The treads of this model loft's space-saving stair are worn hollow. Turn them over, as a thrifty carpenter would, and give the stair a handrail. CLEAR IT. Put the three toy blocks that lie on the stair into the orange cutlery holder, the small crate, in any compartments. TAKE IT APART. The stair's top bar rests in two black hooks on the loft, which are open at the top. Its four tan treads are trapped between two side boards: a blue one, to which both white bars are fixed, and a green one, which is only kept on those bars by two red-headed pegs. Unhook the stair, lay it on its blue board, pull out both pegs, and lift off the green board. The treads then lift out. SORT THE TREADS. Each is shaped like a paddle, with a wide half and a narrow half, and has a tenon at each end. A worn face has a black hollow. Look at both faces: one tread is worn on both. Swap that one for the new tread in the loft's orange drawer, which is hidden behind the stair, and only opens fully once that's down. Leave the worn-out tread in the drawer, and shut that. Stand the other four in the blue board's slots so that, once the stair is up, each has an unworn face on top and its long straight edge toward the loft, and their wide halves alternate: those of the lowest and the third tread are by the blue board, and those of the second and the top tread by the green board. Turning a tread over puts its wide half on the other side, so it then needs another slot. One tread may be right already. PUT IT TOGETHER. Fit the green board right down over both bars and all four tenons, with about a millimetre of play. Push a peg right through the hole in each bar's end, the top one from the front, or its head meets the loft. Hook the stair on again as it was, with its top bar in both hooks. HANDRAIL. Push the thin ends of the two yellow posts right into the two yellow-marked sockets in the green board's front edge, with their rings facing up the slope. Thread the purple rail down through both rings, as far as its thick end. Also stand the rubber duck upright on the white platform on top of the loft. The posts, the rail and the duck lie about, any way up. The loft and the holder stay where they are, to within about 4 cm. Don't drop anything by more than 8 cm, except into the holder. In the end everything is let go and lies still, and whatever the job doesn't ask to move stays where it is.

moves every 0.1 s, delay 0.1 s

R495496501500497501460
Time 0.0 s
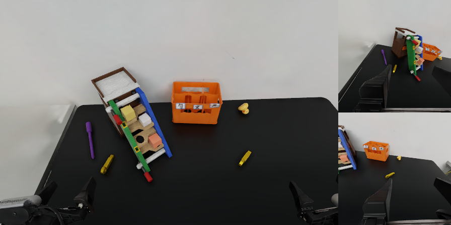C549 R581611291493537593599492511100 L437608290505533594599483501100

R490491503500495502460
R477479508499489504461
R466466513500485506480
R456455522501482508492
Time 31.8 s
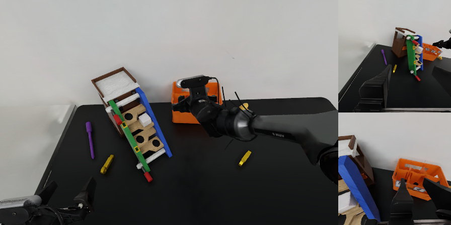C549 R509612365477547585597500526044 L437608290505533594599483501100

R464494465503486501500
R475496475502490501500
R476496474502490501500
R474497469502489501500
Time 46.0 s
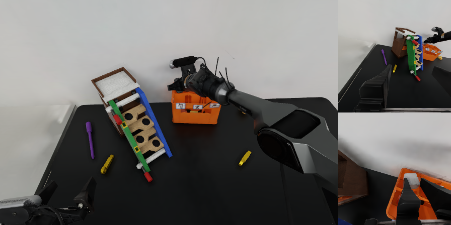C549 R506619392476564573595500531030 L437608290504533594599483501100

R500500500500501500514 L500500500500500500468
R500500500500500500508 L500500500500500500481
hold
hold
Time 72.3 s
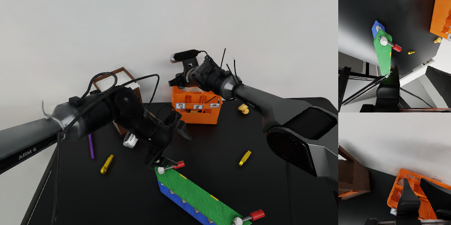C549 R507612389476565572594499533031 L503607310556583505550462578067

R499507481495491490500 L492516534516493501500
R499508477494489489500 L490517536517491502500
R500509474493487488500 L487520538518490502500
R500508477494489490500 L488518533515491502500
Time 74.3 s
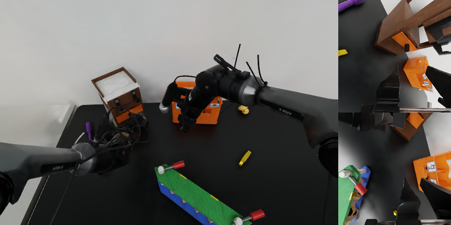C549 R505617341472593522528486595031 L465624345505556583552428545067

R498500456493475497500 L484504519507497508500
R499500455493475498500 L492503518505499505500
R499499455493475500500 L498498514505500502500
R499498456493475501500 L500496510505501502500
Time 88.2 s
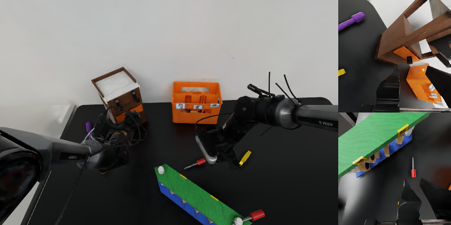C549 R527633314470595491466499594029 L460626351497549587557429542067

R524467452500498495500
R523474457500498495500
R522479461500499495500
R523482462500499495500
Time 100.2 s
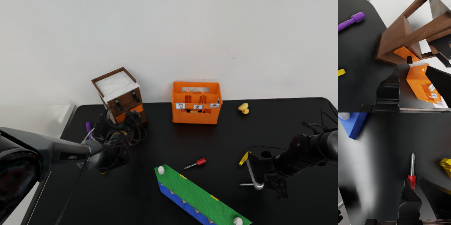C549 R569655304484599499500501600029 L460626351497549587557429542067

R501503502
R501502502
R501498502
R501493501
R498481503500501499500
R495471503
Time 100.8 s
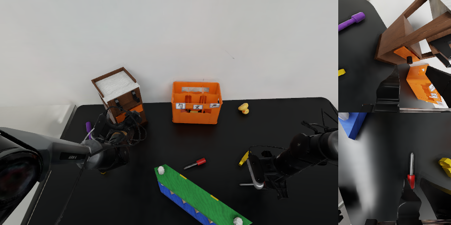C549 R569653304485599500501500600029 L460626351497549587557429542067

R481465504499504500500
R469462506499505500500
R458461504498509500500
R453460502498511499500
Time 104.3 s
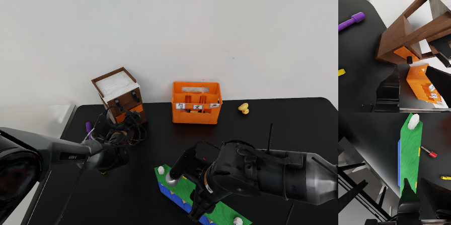C549 R515622285487599509560501580029 L460626351497549587557429542067

R497501501
R497501502
R497501502
R497501502
R497500502
R497500502
R497500501
R498500501
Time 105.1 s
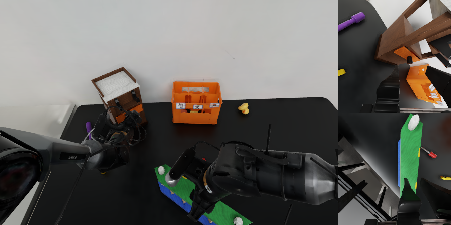C549 R515622285487599509559501581029 L460626351497549587557429542067

R498500501
R498500501
R497502501501499501539
R496503502501499501539
R496506502501499501524
R496507502501499500505
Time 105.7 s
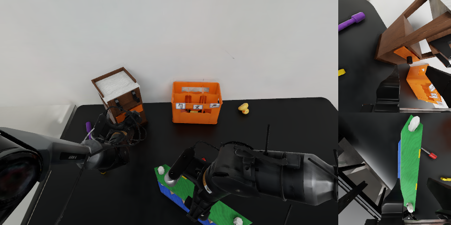C549 R514622286486599510559501581065 L460626351497549587557429542067

R497506502
R497505502
R497505502
R498504501
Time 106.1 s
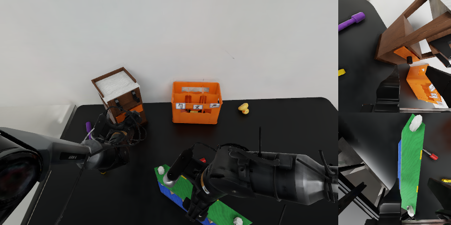C549 R513624286486599510559500581068 L460626351497549587557429542067

R498502501
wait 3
R499502501
R499504501
R499507501
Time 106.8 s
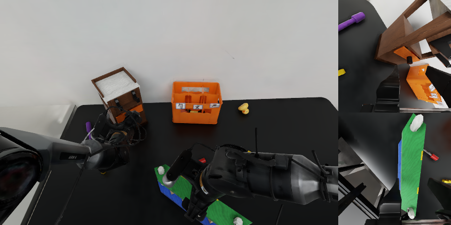C549 R513625286486598510558500581068 L460626351497549587557429542067

R499509501
R499509501
R499509501
R499509501
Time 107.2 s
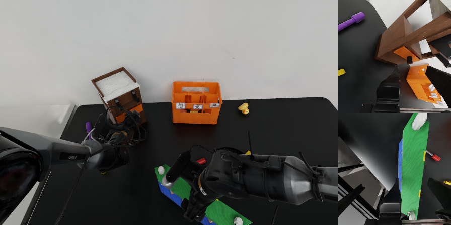C549 R513628287486598510558500581068 L460626351497549587557429542067

R499508501
R499506501
R500505501
R500503501
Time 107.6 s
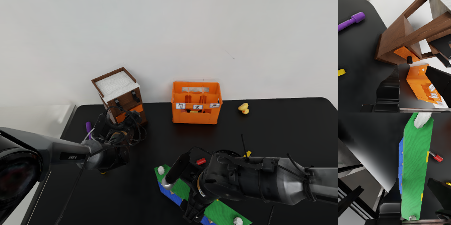C549 R512630287486598510558500581068 L460626351497549587557429542067

hold
hold
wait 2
R501500500499500500495
R501500500499500500495
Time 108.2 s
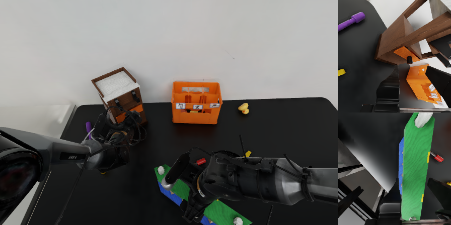C549 R512631287486598510558500581067 L460626351497549587557429542067

R500500499500500500495
R500500500500500500495
R500500500499500500495
R500500500499500500495
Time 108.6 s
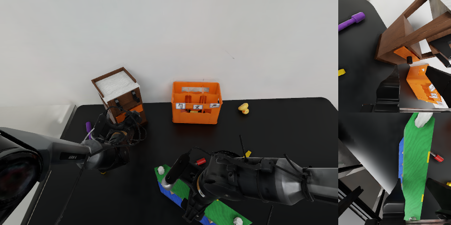C549 R512631287486598510558500581059 L460626351497549587557429542067

R500500500500500500495
R500500500500500501495
R500500500500500501495
R500500499499500501495
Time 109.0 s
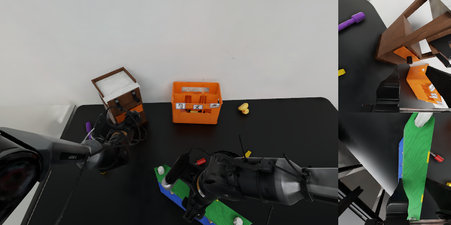C549 R512631287486598510558500581053 L460626351497549587557429542067

R500499499499500500495
R500499499499500500495
R500499499499500500495
R500499499499500500507
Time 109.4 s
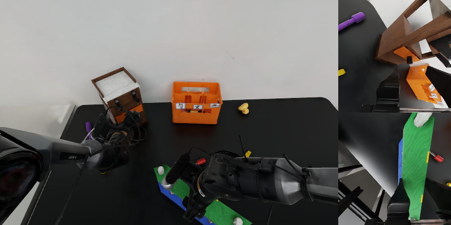C549 R512631287486598510558500581051 L460626351497549587557429542067

R500498499
R500497499
R500494499
R500491499
R500488499
R499484499
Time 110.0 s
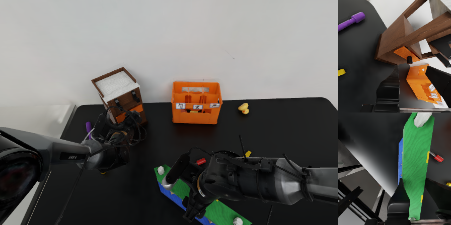C549 R512631287486598510558500581051 L460626351497549587557429542067

R498480500
R497477500
R497475499
R497474499
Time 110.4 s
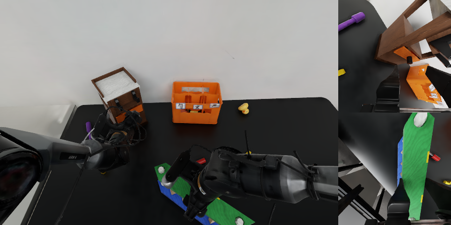C549 R513628287487599510558499581051 L460626351497549587557429542067

R497472499
R497471499
R497474499
R497477499
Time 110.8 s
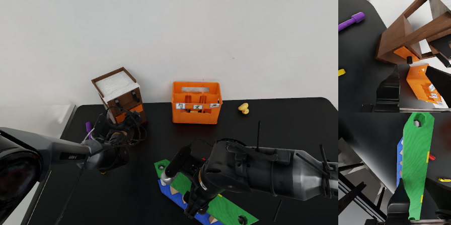C549 R513622287488599510558499581051 L460626351497549587557429542067

R497483499
R497487499
R497490499
R497490499
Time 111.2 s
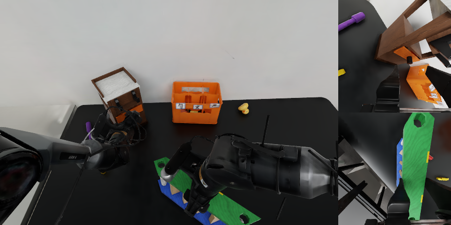C549 R513619287488599510558499581051 L460626351497549587557429542067

R497492499
R497493499
R497494499
R498494499
R498494500
R498494500
R498494499
R497494499
R497494499
R498494499
R498494500
R498494500
R502495505
R507495510499501501500
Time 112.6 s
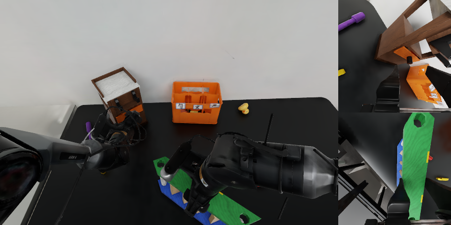C549 R513618287488599510558499581051 L460626351497549587557429542067

R516496520497502500500
R524497527496503500500
R524497526496502500500
R525499526496502500500
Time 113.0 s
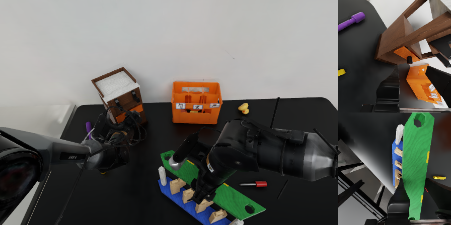C549 R519618293489599507560501580051 L460626351497549587557429542067

R527500527496502501500
R529501528496503501500
R530505528497503501500
R530510527498504501500
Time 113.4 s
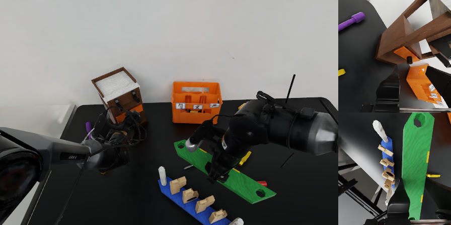C549 R528619302489599504563504578051 L460626351497549587557429542067

R529513525499504501500
R530516524500505502500
R532519522500506502500
R532520521500506502500
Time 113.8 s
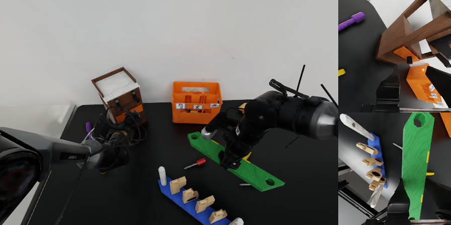C549 R538623311488599503566505575051 L460626351497549587557429542067

R533520520501506501500
R534520518501506501500
R535519517501507501500
R537519514502507501500
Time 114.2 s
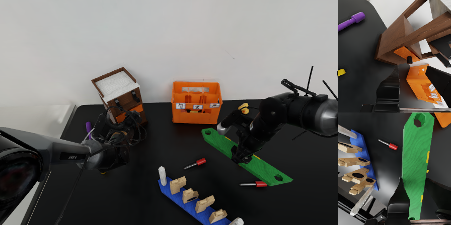C549 R550629317488599505571505570051 L460626351497549587557429542067

R538519513502507501500
R538518511502507501500
R539518509502507501500
R539518507502507501500
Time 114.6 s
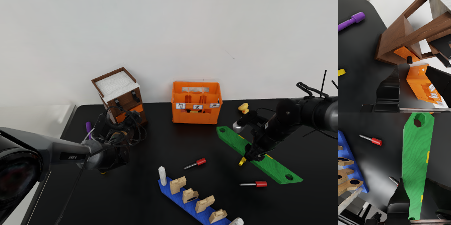C549 R562635321488599507577504564051 L460626351497549587557429542067

R540518505502507500500
R540518502502507500500
R541517500502507500500
R540516499502507499500
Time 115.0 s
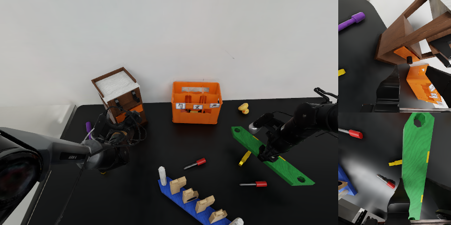C549 R575640323489599510581503558051 L460626351497549587557429542067

R527511499501505500500
R522511498501505500500
R519512497501504500500
R520513497501504500500
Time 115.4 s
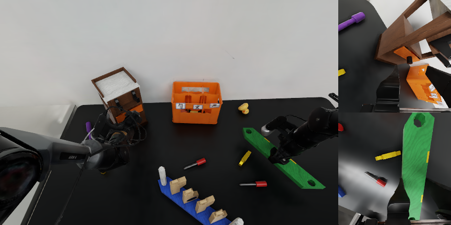C549 R585644323491599512584502554051 L460626351497549587557429542067

R518512497501504499500
R512508498501503500500
R507509498
R504510498
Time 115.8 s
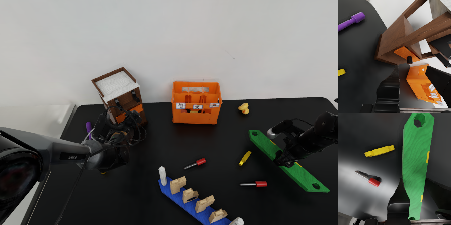C549 R590647322492599513586500551051 L460626351497549587557429542067

R504511498
R504511498
R503509499500502500500
R502508499
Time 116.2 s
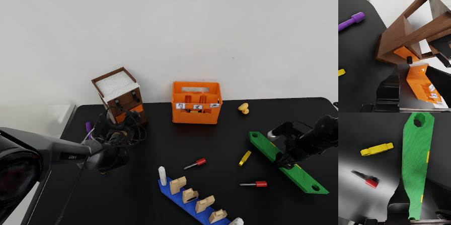C549 R591650322492599513586500551051 L460626351497549587557429542067

R502508499
R501507498
R501505498
R501503498
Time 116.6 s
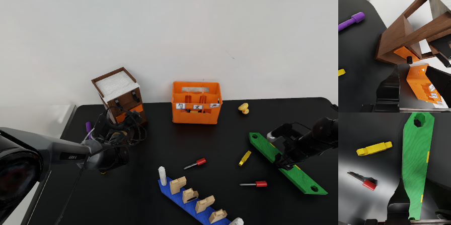C549 R591652322492599514586500551051 L460626351497549587557429542067

R501502499
R500502498
R501502498
R501502499
R501502498
R501501498
R501501499
R501501499
R501501498
R501501498
R501503498
R501504498
R501507498
R501509498
